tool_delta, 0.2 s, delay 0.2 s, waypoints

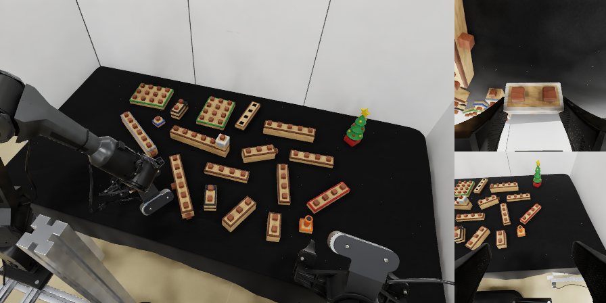R 185 486 179, 27 56 79, 94 1 -33, 101. L -238 663 456, -33 80 50, -78 6 -62, 63. Camera 736, 0 77 63, 100 0 0

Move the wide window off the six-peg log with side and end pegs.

L472490503492520466459
